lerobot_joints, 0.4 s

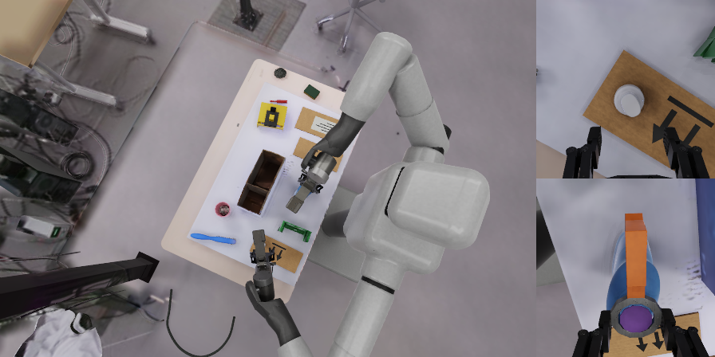R joints 130 13 -127 -122 124 48 -7, 247 -24 193, 1 6 -100, 99 -16 0, 43. L joints -66 87 95 -121 -48 41 -25, 302 267 77, 18 -29 -94, -85 -52 0, 55. Camera 313 192 1240, 8 -17 -98, -91 -42 0
{"right_j1.pos": 130.4, "right_j2.pos": 13.3, "right_j3.pos": -126.9, "right_j4.pos": -121.9, "right_j5.pos": 123.8, "right_j6.pos": 48.2, "right_j7.pos": -6.6, "right_grip.pos": 59, "left_j1.pos": -65.7, "left_j2.pos": 86.6, "left_j3.pos": 95.3, "left_j4.pos": -121.4, "left_j5.pos": -47.6, "left_j6.pos": 40.9, "left_j7.pos": -24.7, "left_grip.pos": 76}

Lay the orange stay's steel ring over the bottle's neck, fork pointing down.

{"right_j1.pos": 129.8, "right_j2.pos": 13.5, "right_j3.pos": -127.4, "right_j4.pos": -121.9, "right_j5.pos": 123.0, "right_j6.pos": 47.9, "right_j7.pos": -6.3, "right_grip.pos": 0, "left_j1.pos": -65.7, "left_j2.pos": 86.6, "left_j3.pos": 95.3, "left_j4.pos": -121.4, "left_j5.pos": -47.6, "left_j6.pos": 40.9, "left_j7.pos": -24.7, "left_grip.pos": 77}
